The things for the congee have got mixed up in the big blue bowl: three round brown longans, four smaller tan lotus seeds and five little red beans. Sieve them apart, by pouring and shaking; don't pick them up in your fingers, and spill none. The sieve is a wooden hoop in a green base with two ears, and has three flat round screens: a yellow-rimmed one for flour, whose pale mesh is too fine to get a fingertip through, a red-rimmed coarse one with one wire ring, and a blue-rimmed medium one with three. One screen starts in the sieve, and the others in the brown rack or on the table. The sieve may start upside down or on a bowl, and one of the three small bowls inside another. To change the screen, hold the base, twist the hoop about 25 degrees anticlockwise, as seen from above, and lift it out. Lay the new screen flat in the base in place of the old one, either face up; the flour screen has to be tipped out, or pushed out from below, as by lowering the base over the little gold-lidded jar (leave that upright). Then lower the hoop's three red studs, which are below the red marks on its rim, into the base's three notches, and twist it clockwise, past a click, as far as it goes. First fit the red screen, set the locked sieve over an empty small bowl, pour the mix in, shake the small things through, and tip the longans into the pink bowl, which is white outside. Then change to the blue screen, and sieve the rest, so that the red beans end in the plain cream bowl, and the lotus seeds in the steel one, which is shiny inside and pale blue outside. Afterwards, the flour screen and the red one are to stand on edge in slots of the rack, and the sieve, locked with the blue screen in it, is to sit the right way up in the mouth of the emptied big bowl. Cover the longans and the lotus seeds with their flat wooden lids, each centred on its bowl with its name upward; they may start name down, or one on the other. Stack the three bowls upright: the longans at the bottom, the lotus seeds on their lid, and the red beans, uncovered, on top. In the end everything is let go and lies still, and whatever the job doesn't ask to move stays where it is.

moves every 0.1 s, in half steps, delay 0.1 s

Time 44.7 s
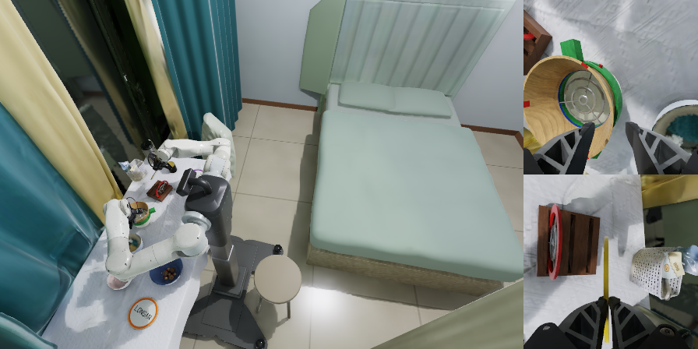C551 R339832529453587516418450528004e440800541 L323846446492595530526531408029e362779354

R476494495493504488498
R478494499495504488498
R478502495493506480498e449430512
R472494501493508476498
R480492507497506486498
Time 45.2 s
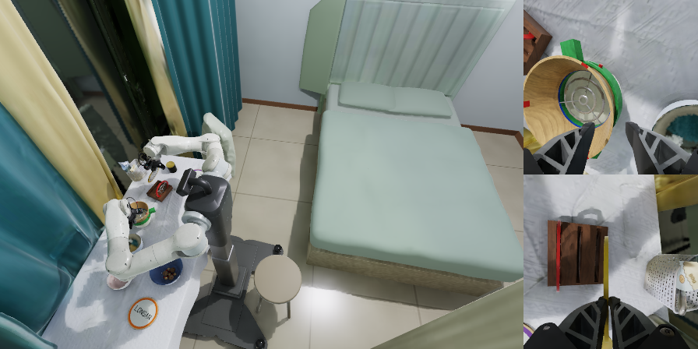C551 R333833526469594510412467534004e425791542 L323846446492595530526531408029e362779354

R478494503497504486498
R478500495493504480498
R470494499493506478498
R480494505495506486498
R482502505497506488498
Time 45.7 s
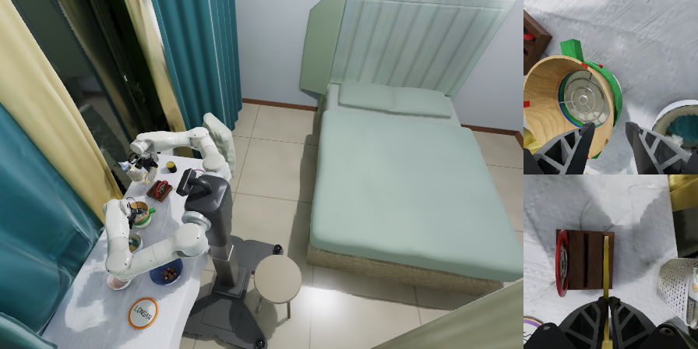C551 R328832525484599505409484539004e412778539 L323846446492595530526531408029e362779354

R482514499495504482498
R478516497495504480498
R480512503495506484498
R488516507498504490498
R496520506
